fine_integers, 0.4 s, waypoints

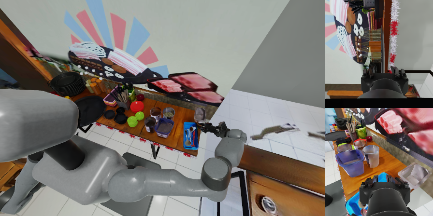R 538 -505 212, 42 66 -62, 84 -54 0, 29. L 191 602 11, 92 38 0, 0 0 -100, 62. Camera 12 -367 1018, 58 20 -79, 33 -95 0
53772,-50456,21246,-21971,-12051,-10570,2910,19132,60245,1078,-13696,9186,-9137,6187

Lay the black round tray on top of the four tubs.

53916,-50362,21504,-21950,-12109,-10609,3010,27064,63479,1028,-13711,9195,-9127,6124
